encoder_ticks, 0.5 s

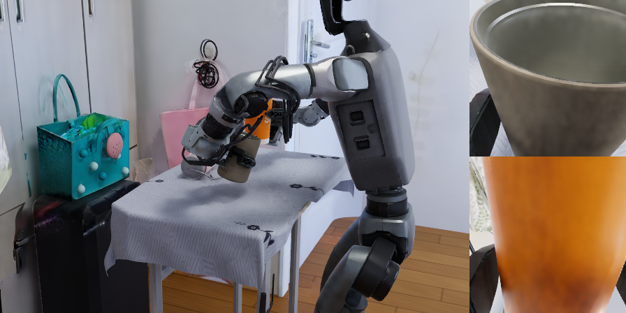R joints -46 -59 67 21 -91 48 -64, 276 -92 161, 23 96 16, -97 23 2, 71. L joints -88 62 -126 24 -74 -55 -57, 246 73 83, -16 -89 -43, -95 26 -18, 74. Camera -270 1193 431, 41 -87 -27, -90 -43 1
1520,1380,2814,2285,1013,2599,1317,71,1046,2752,619,2324,1208,1427,1398,74

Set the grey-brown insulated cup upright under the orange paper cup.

1520,1380,2814,2285,1013,2599,1317,69,1151,2703,658,2311,1034,1475,1429,72
